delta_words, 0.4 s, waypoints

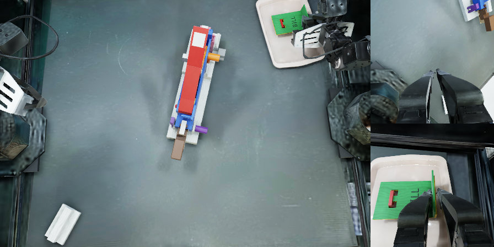R 328 836 509, -17 50 85, 98 0 19, 4. L -298 653 210, 43 90 9, 78 -32 -54, 0. Camera 874, -1 97 24, 100 1 0

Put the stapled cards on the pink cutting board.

R down 5 near 1 ccw 1 tipright 1 close 4 L left 1 down 1 ccw 1
